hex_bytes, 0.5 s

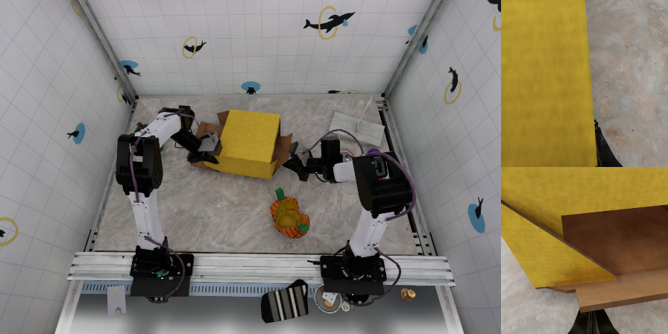R 103 884 520, -84 43 32, 37 3 93, 0. L -157 863 527, 62 76 -18, -26 -2 -96, 2. Camera 946, -3 87 50, 100 3 0

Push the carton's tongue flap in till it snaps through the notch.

804802805800800800FFF7FF8047FC800800800FFF
